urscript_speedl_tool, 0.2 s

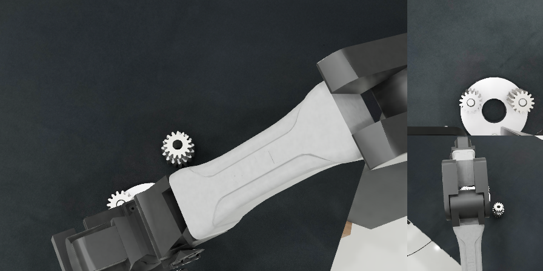R -62 833 58, -29 95 -12, -39 0 92, 74. Camera 916, 0 97 25, 100 0 0

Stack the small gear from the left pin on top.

speedl(in_tool([-0.001, -0.004, 0.009, 0.00, 0.00, 0.00]), a=5)
rq_move(0)
